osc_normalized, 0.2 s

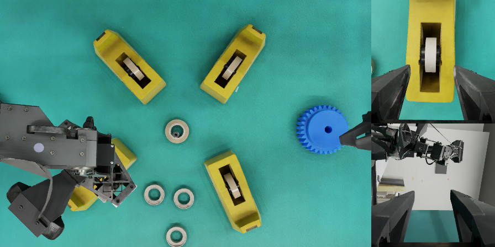R -12 -227 235, -25 96 13, -7 -15 99, 36. L -69 171 99, -21 18 -96, 68 73 -2, 42. Camera -1 13 722, 2 0 -100, 1 -100 0

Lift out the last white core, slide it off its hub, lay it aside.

[0.006, 0.000, 0.003, 0.000, 0.000, 0.000, -0.14, 0.003, -0.001, -0.002, 0.000, 0.000, 0.000, -0.27]
